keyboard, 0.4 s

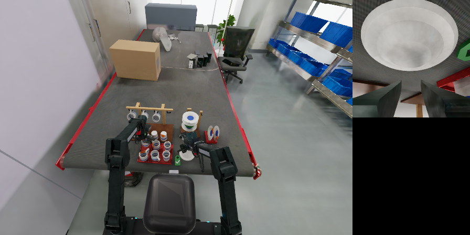R 92 894 561, -28 81 51, -87 0 -48, 30. L -196 851 572, 5 98 17, -95 0 32, 56. Camera 930, 2 72 69, 100 -3 0

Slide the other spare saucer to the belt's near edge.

R> a1 f5 L> x15
